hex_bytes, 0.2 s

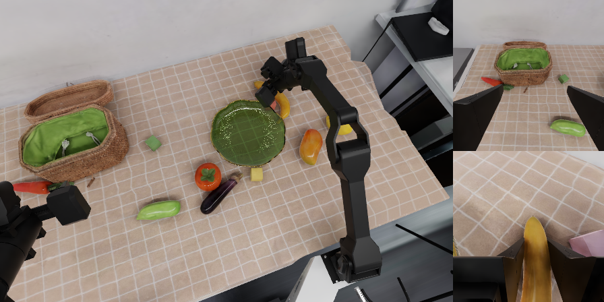R 137 735 550, -48 80 37, 60 0 80, 23. L -344 454 98, -26 62 74, 95 1 32, 86. Camera 756, 0 93 38, 100 0 0

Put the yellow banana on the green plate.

800800800800800800FFF800800800800800800000
